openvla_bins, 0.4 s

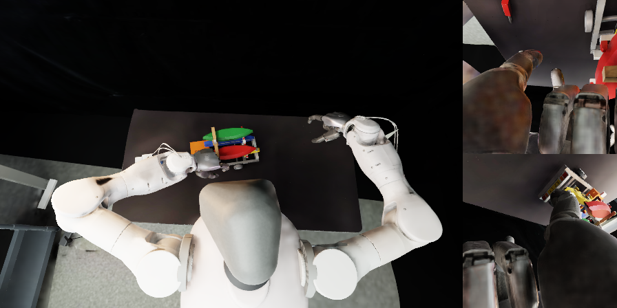R 359 -96 1028, -37 36 86, 5 93 -36, 76, tips -53 -55 196, -51 -146 200, -20 -80 98, 0 -81 92, 18 -88 81. L -47 78 1011, 29 38 88, 77 -64 2, 23, tips -41 80 190, -39 115 195, -16 79 100, 3 80 94, 21 85 83. Camera 1156, 0 -34 -94

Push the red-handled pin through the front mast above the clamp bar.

128 128 128 128 128 128 214 128 128 128 128 128 128 128 128 128 128 128 128 128 128 128 141 197 174 86 129 50 70 128 128 128 128 128 128 128 128 128 128 128 128 128 128 128
